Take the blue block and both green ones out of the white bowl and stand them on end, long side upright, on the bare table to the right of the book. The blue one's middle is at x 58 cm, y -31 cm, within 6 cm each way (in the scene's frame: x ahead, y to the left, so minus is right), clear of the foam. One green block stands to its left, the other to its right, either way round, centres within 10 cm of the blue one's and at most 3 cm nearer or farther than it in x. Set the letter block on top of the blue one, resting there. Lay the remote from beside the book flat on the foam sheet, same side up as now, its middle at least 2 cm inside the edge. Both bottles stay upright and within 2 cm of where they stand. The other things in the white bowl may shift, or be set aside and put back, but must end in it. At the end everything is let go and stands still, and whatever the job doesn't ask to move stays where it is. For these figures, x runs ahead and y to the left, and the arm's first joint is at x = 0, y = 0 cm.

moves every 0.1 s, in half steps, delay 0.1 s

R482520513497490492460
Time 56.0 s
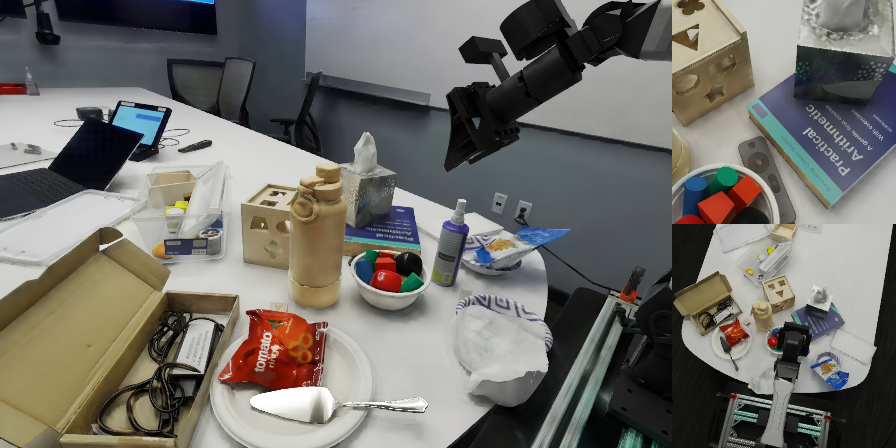C525 R559539399450567554572498569074

R465540527493482483460
R458550531491478480460
R454566532489472476462
R454568529489470476483
R457558525489470481500
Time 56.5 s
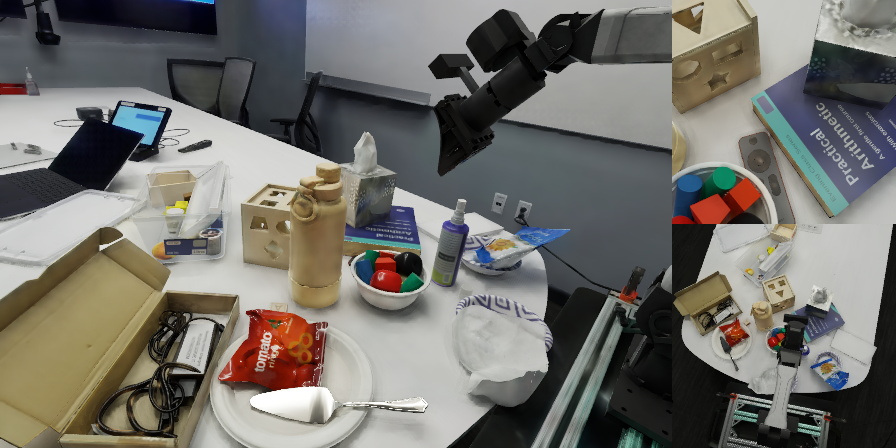C525 R551547406452575546564495577000

R457564525488470479500
R460572523487468477500
R463572521484468477500
R465582517483468475500
R467584513481468476500
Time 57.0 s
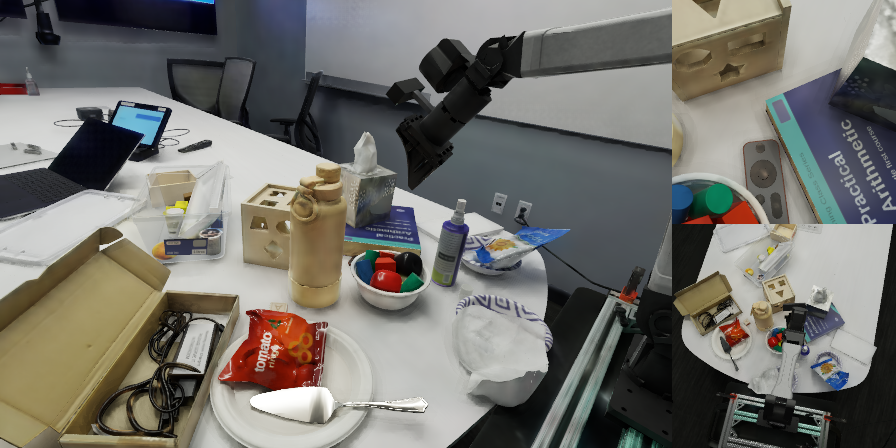C525 R541558414453582534550493587000

R471584510482468478500
R481566501485474481500
R487558495484478484500
R490550492485480486500
R488550496486482487500
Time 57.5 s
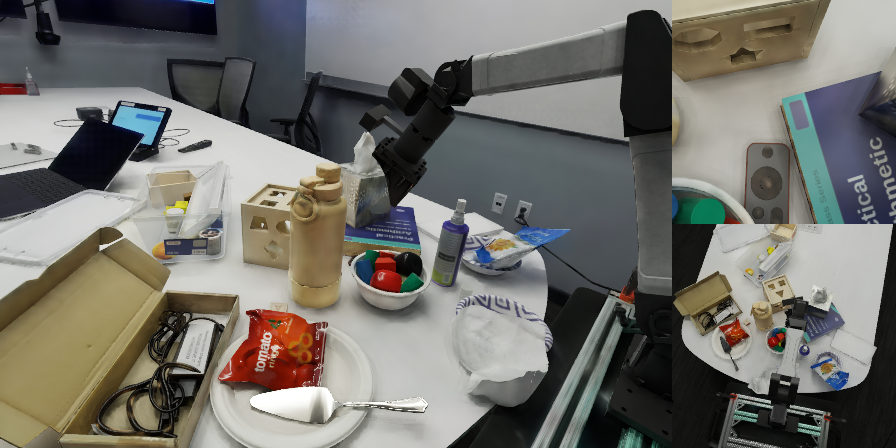C525 R535567418456587523537494593000

R490552492486484487500
R495552489486486487500
R496546488486486487500
R496540488488488489500
R496538488489488491500
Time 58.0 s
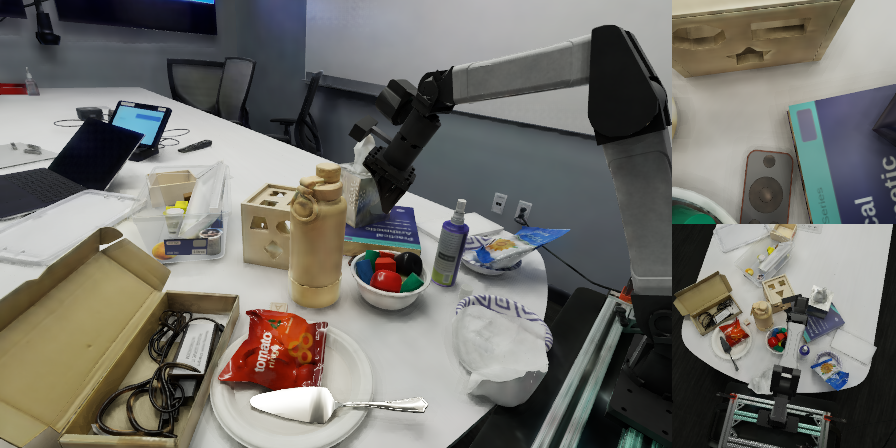C525 R533572420458589518531495595000

R498540487488490489500
R498540487488490489500
R500536486489492491500
R504532481489492491500
R505528479490494492500
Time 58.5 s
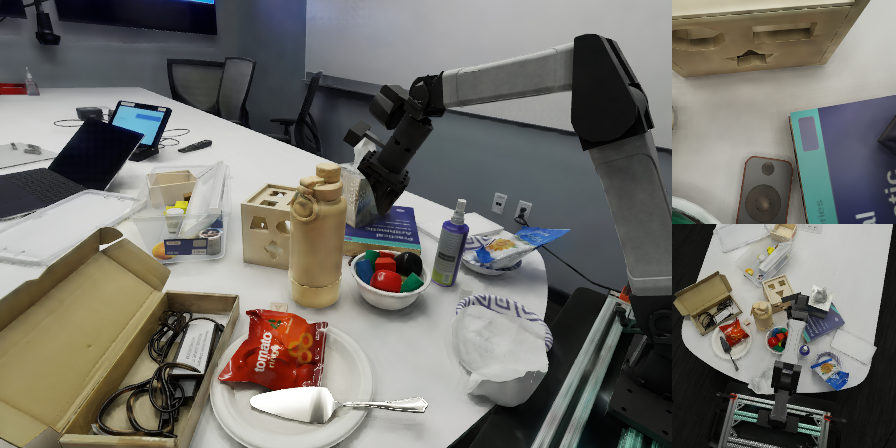C525 R532574422459590516528496596000

R505528479490494492500
R505526482490496492500
R505526482490496492500
R504524485491496494500
R504516488495498496500
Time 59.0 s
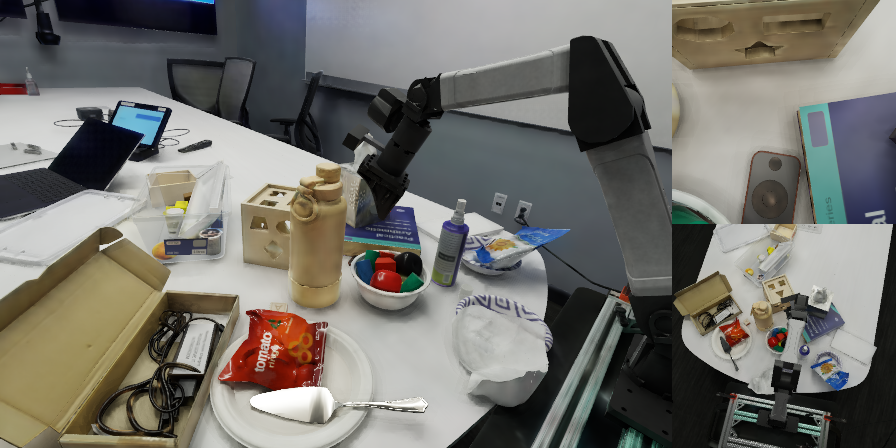C525 R532577420461591512526498597000

R503506493
hold
hold
hold
hold
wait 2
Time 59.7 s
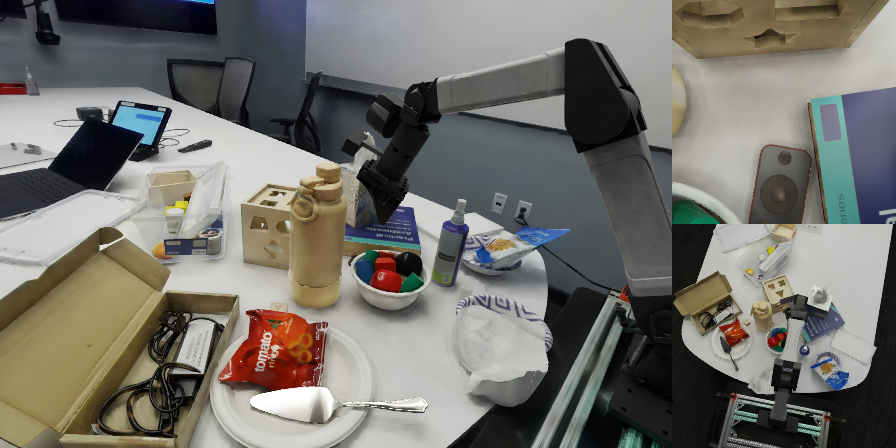C525 R532578419462592510525500597000

R499496503
R498494504
R498494504
R484520509501498497500
R472548512499498491500
R470556513499498491500
R466574514498498487500
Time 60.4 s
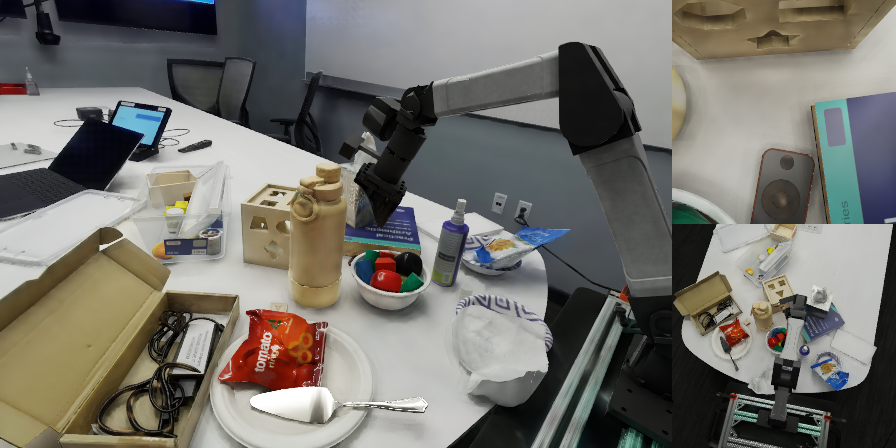C525 R529582419463592509524500597000

R473576514499498484500
R472562519501498487500
R479554519501500487500
R487546516500500490500
R491540516500502490500
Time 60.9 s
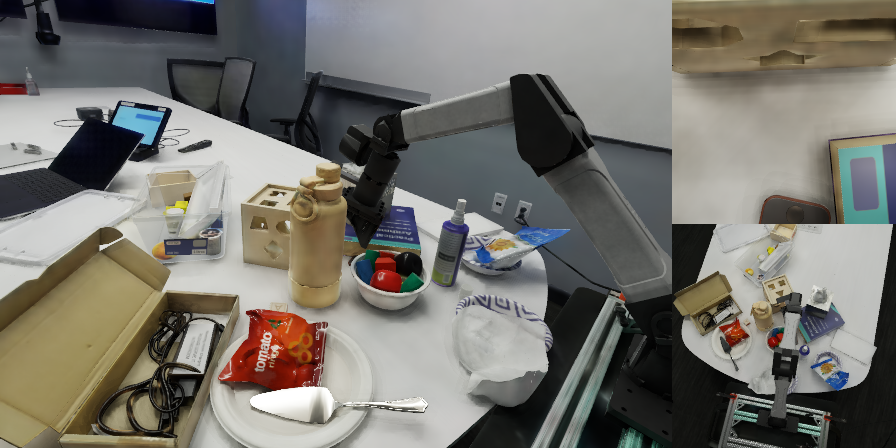C525 R523594421468594506521501598000

R498534511500502493500
R498532508500502493500
R498530508501502494500
R497530509
R495530511
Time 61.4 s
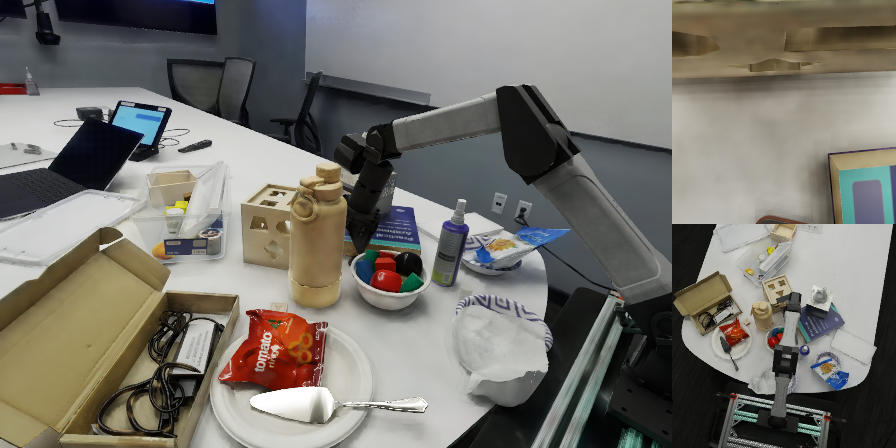C525 R523599421470595505521501598000

R495530513
R496530512
R496530512
R498526511
R500524507
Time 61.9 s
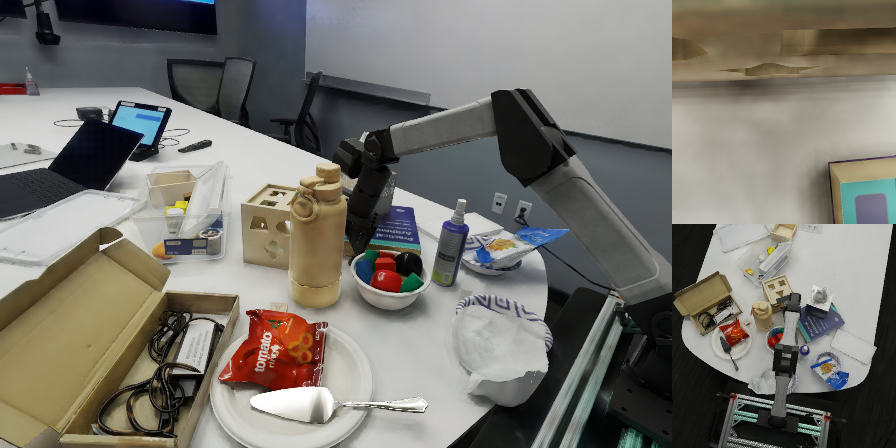C525 R522600422469595506521501598000

R502524506
R502522506
R503522505
R503522505501502494500
R503520505
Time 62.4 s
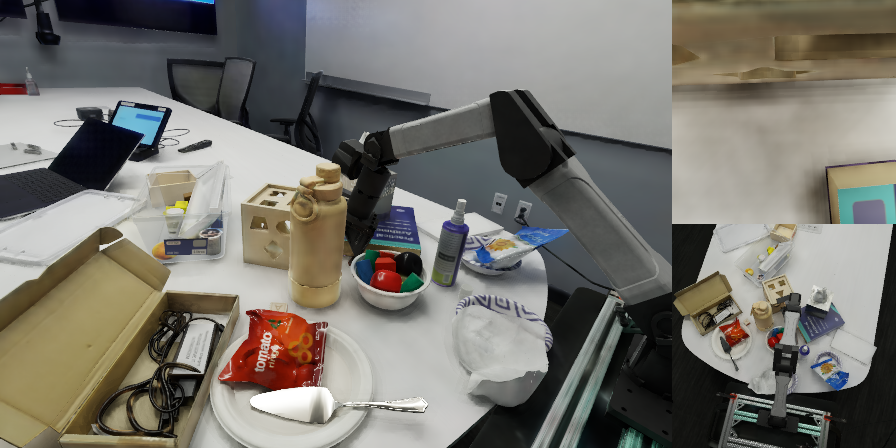C525 R522602422470595506521500598000

R501510504
R501508504
R499506503
R501506502
R503506501
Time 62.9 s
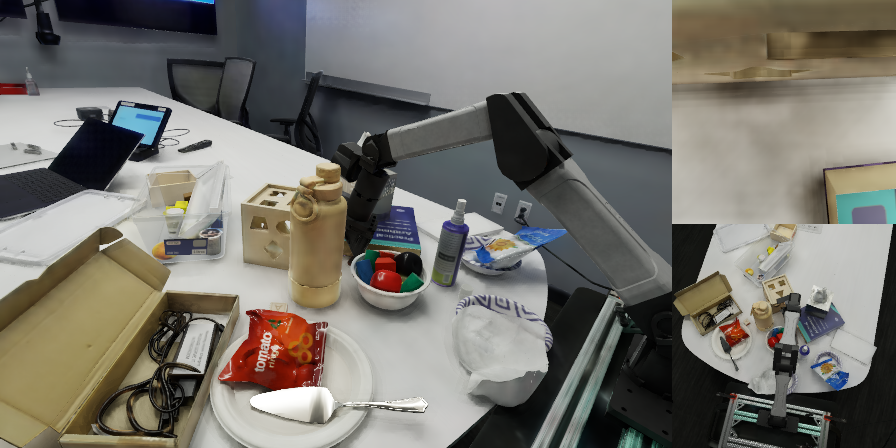C525 R522602423471595507522499598000

R502506499
R503506501
R502506499
R502506499
R502506499
R487498492497498509500
R471488483494496519500
R467488484496498522500
R465490485498498526500
R463490485498498528500
R461490483498498528500
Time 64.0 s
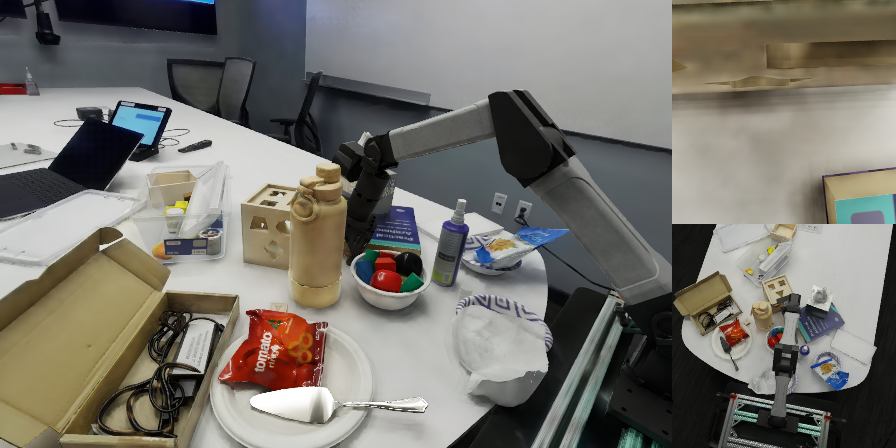C525 R520602423467594509523499597000

R459490482498498528500
R460492481497498527500
R462492477497498527500
R464494476497498524500
R467494474497498524500
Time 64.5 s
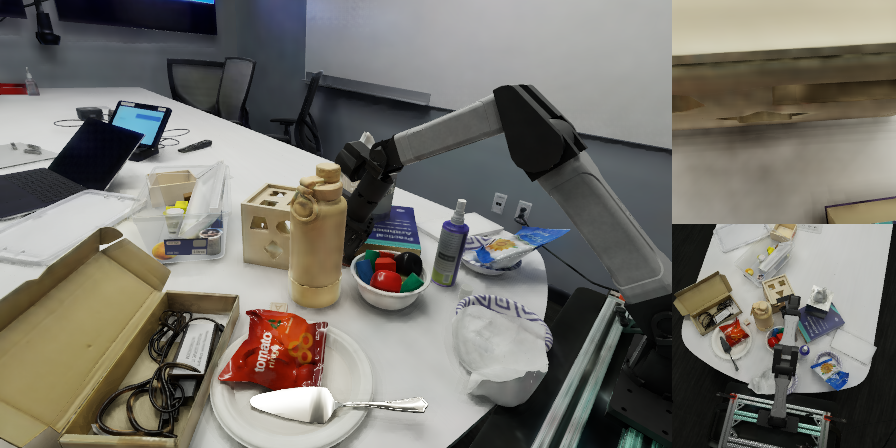C525 R516602423456589512525499597000

R466496472496496522500
R470496470496496522500
R471498469495496521500
R474498467495496518500
R479500466494496516500
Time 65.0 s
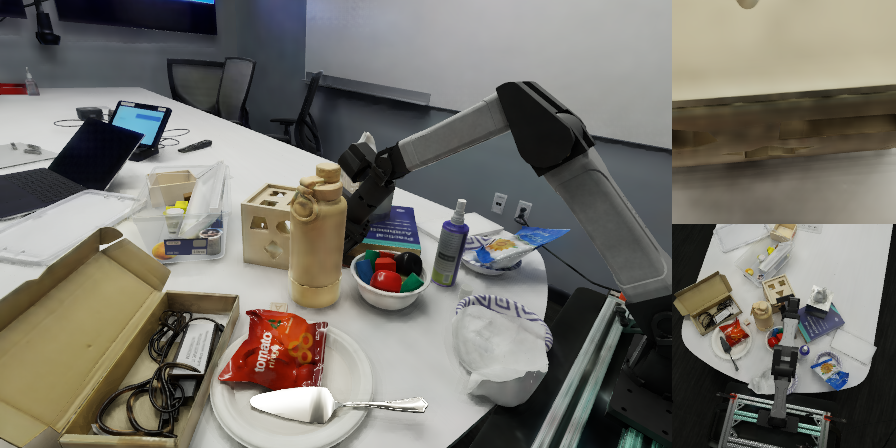C525 R511602423445582516527499596000

R481502465494496516500
R482504464493496515500
R487496467494496512500
R491488472494496509500
R493454486497498507500
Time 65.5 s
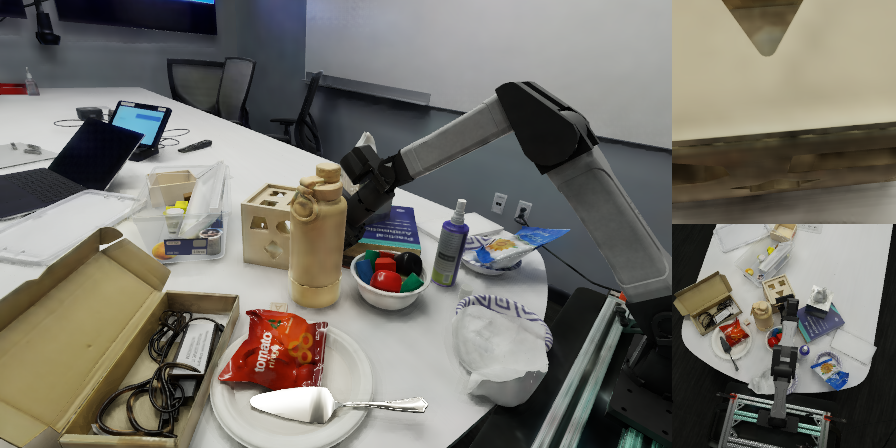C525 R507602424437576519528498596000

R491420497503498508500
R508402504501500502500
R522384511502502496500
R543378516501500487500
R559382515499498481500
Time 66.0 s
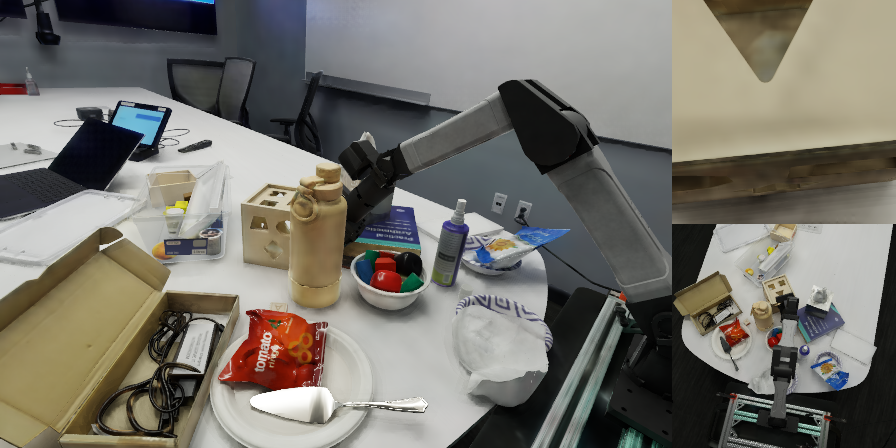C525 R508599424440578518528500596000

R557402512499498484500
R564430494496496481500
R563452478494492477500
R557458470494490477500
R538448481499492488500
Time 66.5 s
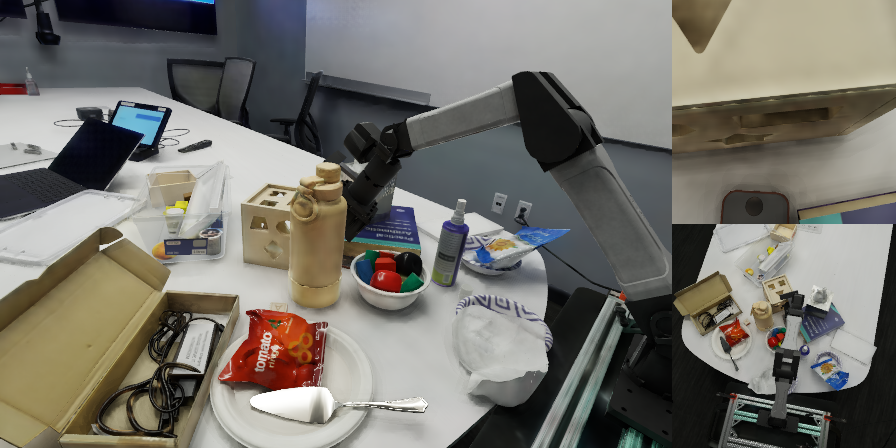C525 R518593425453587514528500596000

R525452487500492493500
R519456492501494494500
R514460493502492496500
R514464495502494496500
R513470494501494494500
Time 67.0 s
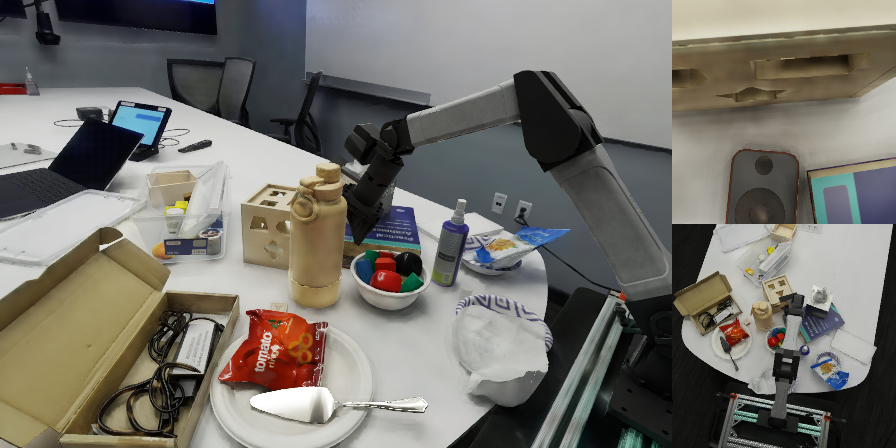C525 R521594423457590511526500597000

R513474494501494494500
R510478493499492496500
R507480493499494496500
R507480493499494498500
R503476493
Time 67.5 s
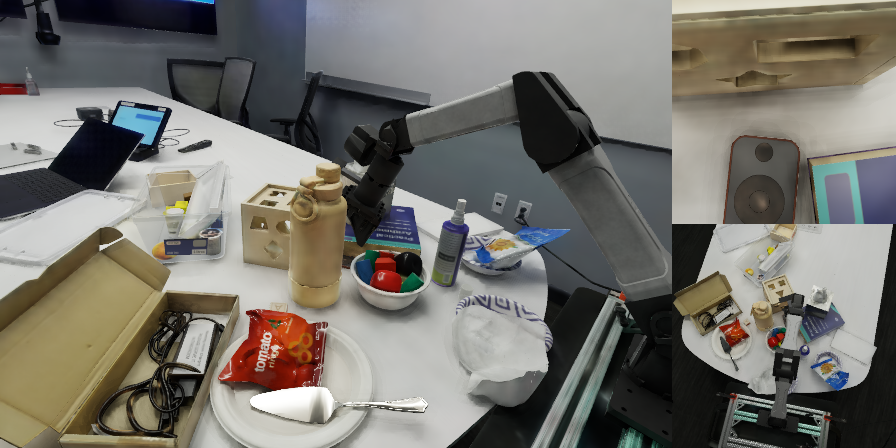C525 R523594423461591510524499597000

R501472494
R501472494
R501472494
R499472496
R498472497
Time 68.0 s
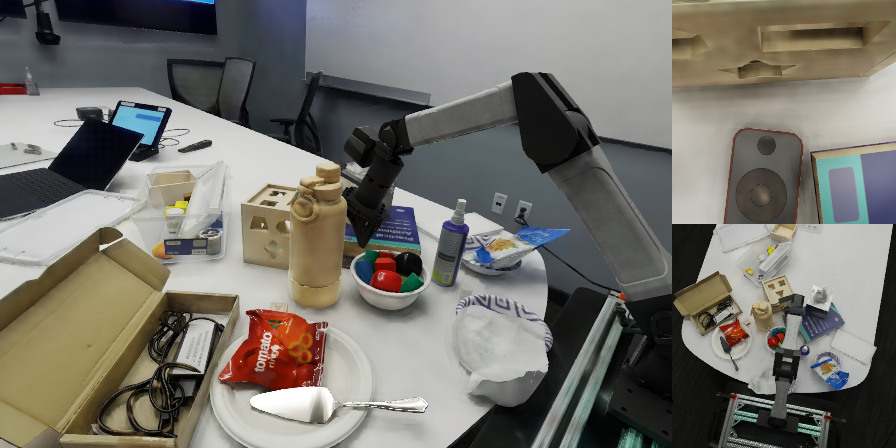C525 R524595423462592509523500597000

R494472499
R493474500
R494474502503500505500
R494478502
R494486502
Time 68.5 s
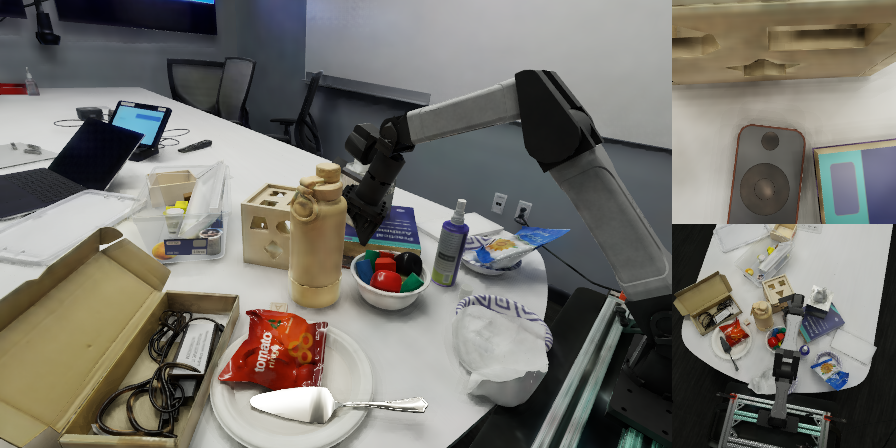C525 R524592422461592510522499597000

R496496501
R499504498
R501508497
R502508499
R502508499
R502508499
R502508499
R502508499
R502508499
R502508499
R502508499
R502508499
R496526498498498497500
R491542497497496495500
R486554497495496493500
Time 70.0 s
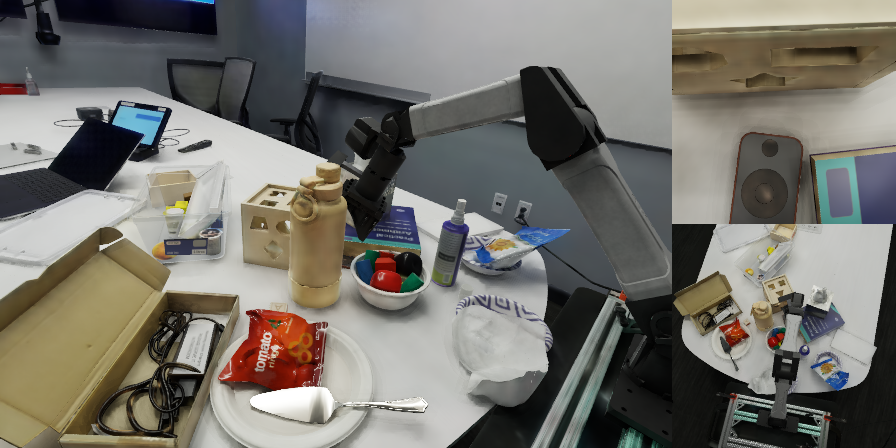C525 R523591422460591510522499598000

R484556499495496493500
R488548504
R490534507
R491524511
R491526511
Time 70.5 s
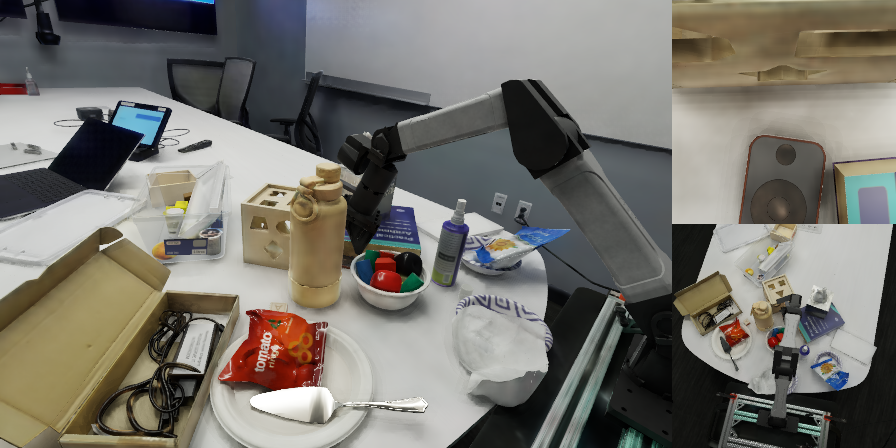C525 R521598421463593507520501598000

R492532510
R495538506
R498542504
R499536503
R501530502
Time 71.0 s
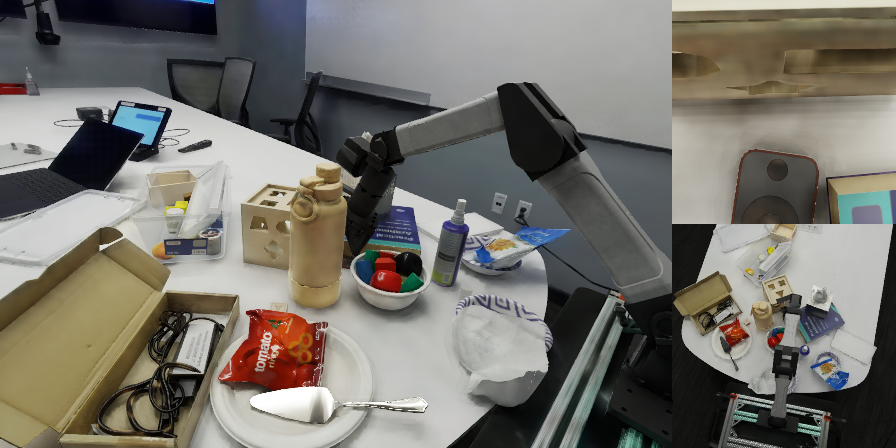C525 R520600422462592508520500598000

R503526501
R503526498
R505524497
R505516497
R503508498
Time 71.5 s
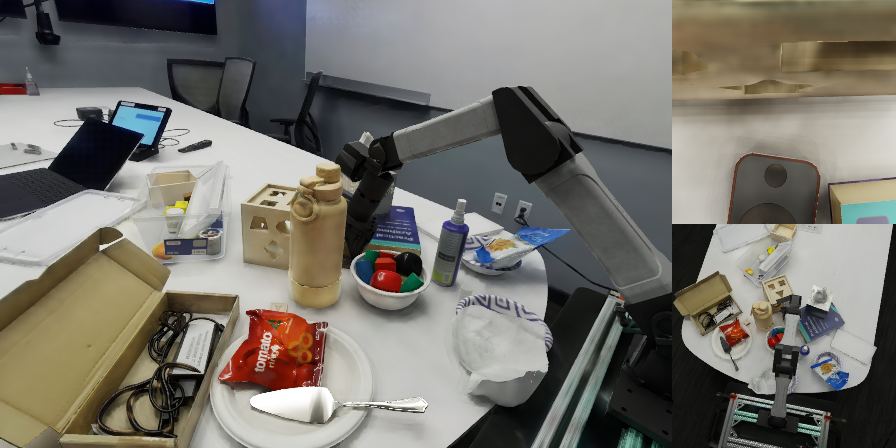C525 R520602422462592508520500598000

R503508498
R504508499
R504508499
R503508498
R498506494496498501500
R495506489492496503500
R488506486493498505500
R481506484493498505500
R481506484493498505500
R476506483493498505500
R471506479495498506500
R468506478495498506500
R468506478495498506500
R471506479492498506500
R475506481492500506500
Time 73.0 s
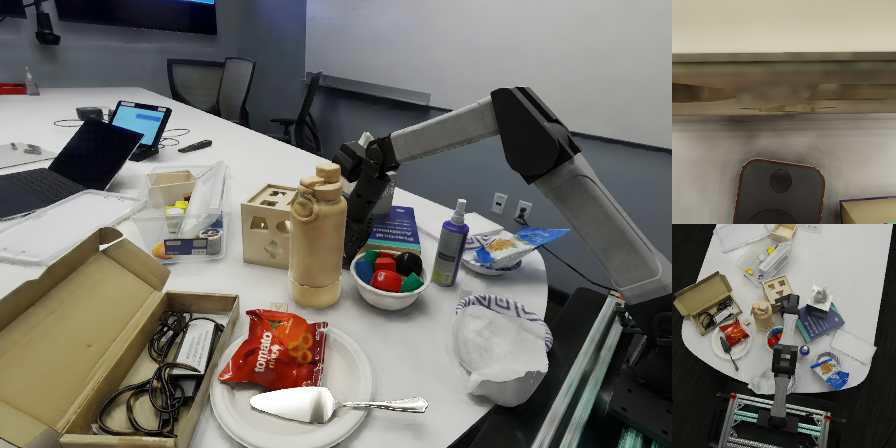C525 R517602421460591508519500598000

R479506483492500503500
R483506483492500503500
R486506483492500503500
R489506484492500503500
R490506485492500503500
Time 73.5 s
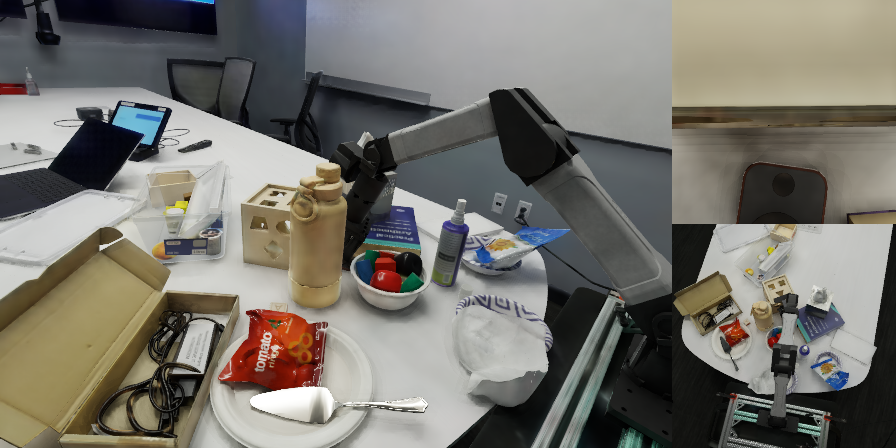C525 R515602421460591508519500598000

R490506485492500503500
R490506485494500502500
R490506485494500502500
R484504491497500502500
R477504499501500504500
R474506494499500506500
R476508490497500507500
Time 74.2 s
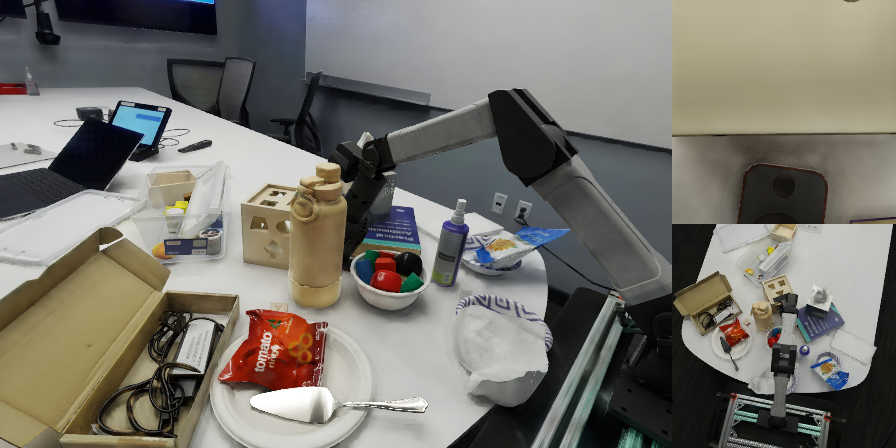C525 R514602420458591508519500598000

R481504494497500507500
R486498497498502504500
R500462510502506506500
R510424522506508508500
R519414524508516512500
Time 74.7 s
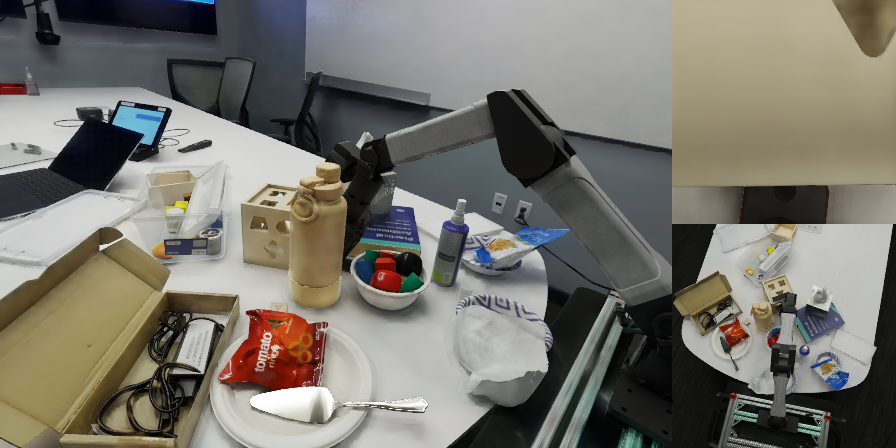C525 R512602420457590509520500598000

R528404522511524516500
R520410515510524515500
R503416518511518516500
R486428519511514516500
R491442511509510513500
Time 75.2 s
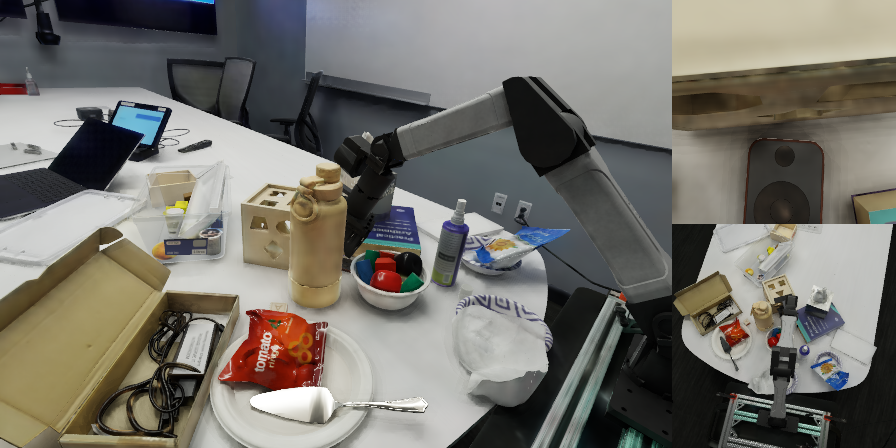C525 R516599418456589511527502596000

R495446506507510510500
R492442503507508510500
R488436508508506512500
R488434511511506512500
R490434514511506512500
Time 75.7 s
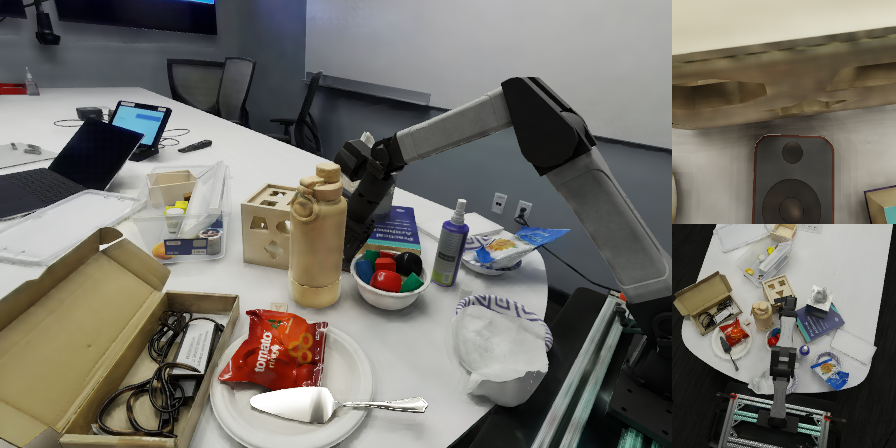C525 R516601416457590510530504595000

R491432516511504512500
R491432518512504511500
R491430518512504511500
R491436518511504509500
R495454513507502507500
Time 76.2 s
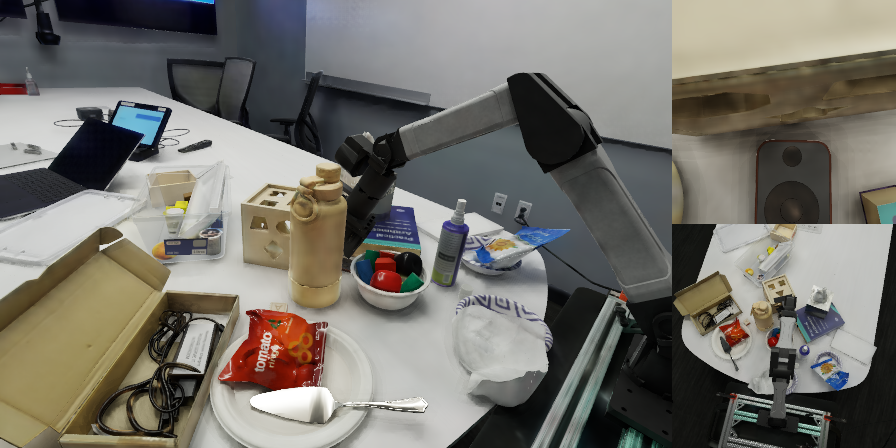C525 R515595417454588513531502595000

R497478509505502504500
R500498507
R501504504
R502504503
R501504502
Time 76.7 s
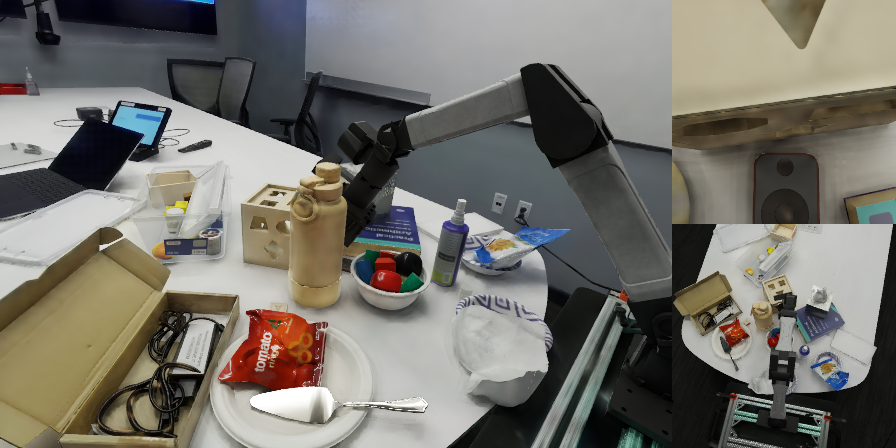C525 R514592418452586516532500595000

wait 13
R497516499499500498540
R494530502500500500540
R494540502500500500540
R495548503499500498526
R501552497495500496508
R504546495495502496505
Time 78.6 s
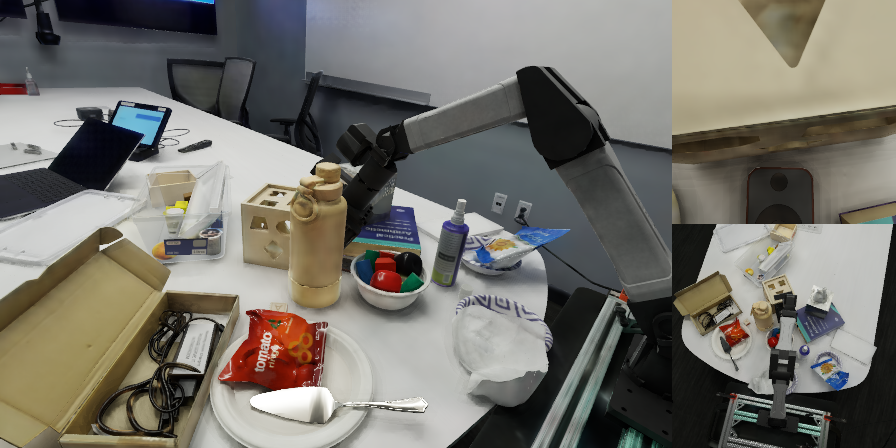C525 R513594420450585517532499595053

R504540495
R504536495
R502540496
R504546495
R504546492497500495500
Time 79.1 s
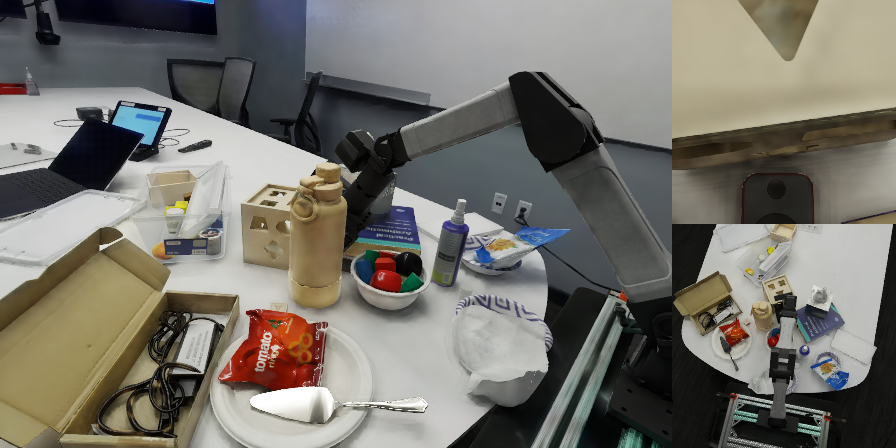C525 R512597420450585518532499595056

R508540490495500493500
R508532490495500493500
R506526491495500496500
R506524491
R506524491
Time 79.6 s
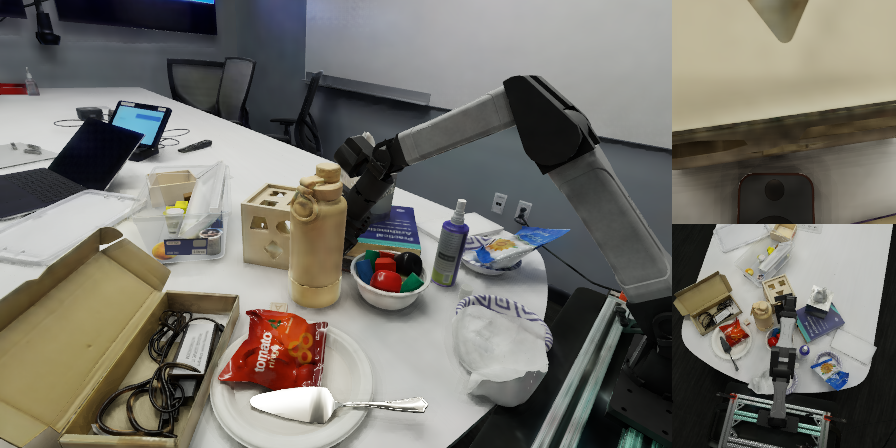C525 R512599420450585518532499595056

R506524491
R506520491
R504510495
hold
R497496499
